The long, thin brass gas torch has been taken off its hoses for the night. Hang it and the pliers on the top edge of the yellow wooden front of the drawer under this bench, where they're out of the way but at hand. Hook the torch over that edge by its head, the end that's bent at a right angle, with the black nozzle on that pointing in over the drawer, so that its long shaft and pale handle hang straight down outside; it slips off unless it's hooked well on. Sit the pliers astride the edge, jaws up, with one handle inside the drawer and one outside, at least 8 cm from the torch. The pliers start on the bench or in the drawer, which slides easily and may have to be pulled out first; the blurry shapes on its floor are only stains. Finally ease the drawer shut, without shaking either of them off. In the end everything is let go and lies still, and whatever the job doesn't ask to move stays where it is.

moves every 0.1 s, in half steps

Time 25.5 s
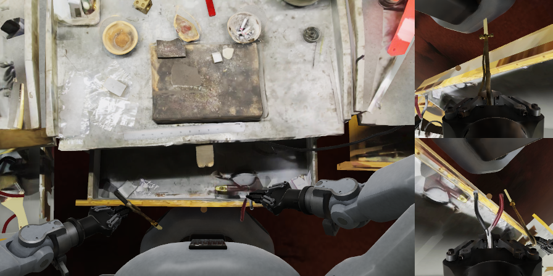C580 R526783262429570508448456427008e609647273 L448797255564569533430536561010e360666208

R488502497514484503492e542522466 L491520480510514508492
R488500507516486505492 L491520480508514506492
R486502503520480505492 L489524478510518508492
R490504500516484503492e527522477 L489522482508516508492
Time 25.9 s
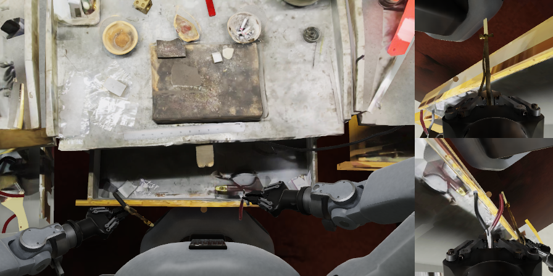C580 R523783261426567507460464416008e613650270 L445801253564570532435527571010e361666217

R490504498516484501492e536522466 L491522480506516508492e507502556
R486500503520482503492 L491522484508518510492e507504560
R488500503516484503492 L491520486508516508492
R492502500514486503492e517516483 L491516488506514506492
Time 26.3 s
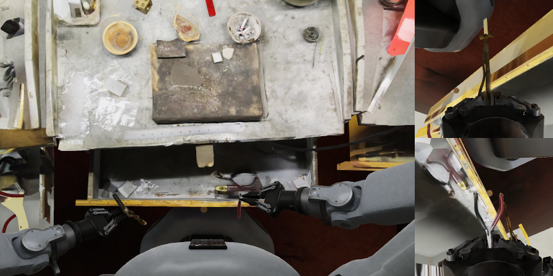C580 R521783261424565505472474408008e617654266 L443805251563572530441518579010e362667226

R492502500514484503492e523518477 L491520486506516506492
R492502502514486501492 L492518490506516506492
R492502502512488501492 L494514490504512504492
R494504498508490502492e512514489 L496514492504510504492
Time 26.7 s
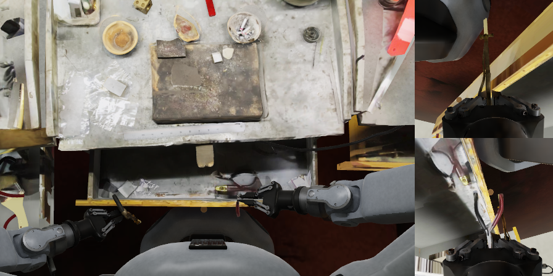C580 R519784260423563503482483403008e619656264 L441808251562573528448512585010e363668230

R496504500510490502492e515514485 L496514492504512504492
R496504502510490502492 L498512492504512502492
R496504500508490500492 L496510494504510502492
R496504500508492500492 L496510494502508502492
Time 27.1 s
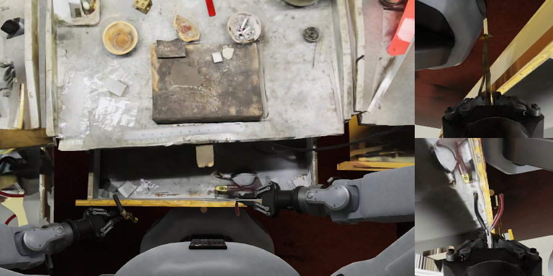C580 R519784259422563502488488401008e621658263 L440811250562574526453508588010e364669233

R496502500506492502492e511512487 L498508494502508502492
Re515512481 L500506494502506502492
R498502504504498500492 L500506494502504502492e507504522
R496504500506494500492 L500508492502506500492e509506526
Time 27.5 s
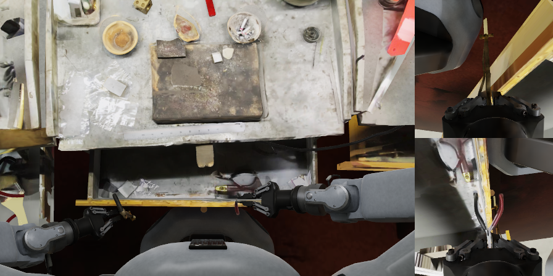C580 R518785259422562501492492401008e622660261 L439812251561575526455505589010e364670236

R496504500506492502492 L500508490502508500492
R496502500506494502492 L496510494504508502492
R498504500506494500492e508508492 L498508494504508502492
R496504498506492500492e508510490 L498508494502508500492
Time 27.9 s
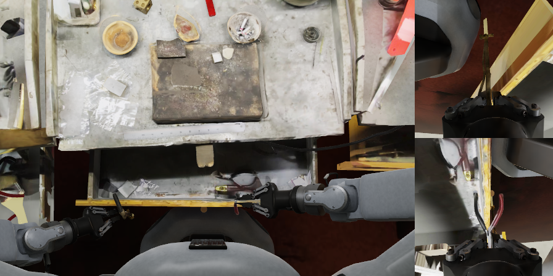C580 R518786258421562499498496400008e622661261 L439814251562575525460502592010e365671239

R496502500506494502492 L500510494502508500492
R498502500506494502492 L498510496502508500492
R498502502504496500492 L500506494502506500492
R498502504 L502504494e507504516
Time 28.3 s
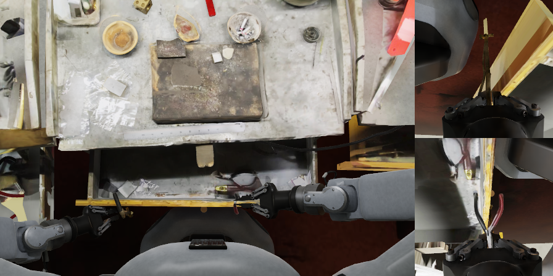C580 R517786258421562498502499400008e623662261 L438815252562575524464500593010e366672241

L504502492e507502516
L502500490
L502498494
L502498496
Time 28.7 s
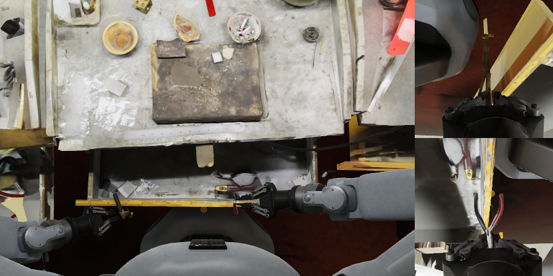C580 R517786258421562498502499400008e623662261 L438816251562575524464500593010e367672242

L502498494
L502500494
L504500494
L504500492
L504498494
L504498492
L504500492
L502500492
L502500494
R500512500 L502504496
R500524500 L504510498
R500528498 L504512500
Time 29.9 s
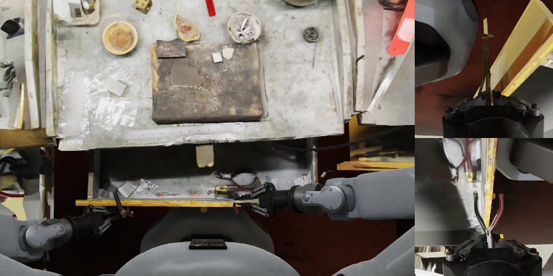C580 R517789258421562498502500400008e622664262 L438817252562575524464500593010e367673244

R500528498 L502512502
R500528498 L502512502
R500526500e498526502 L502512500
R500526500e498526502 L502510498
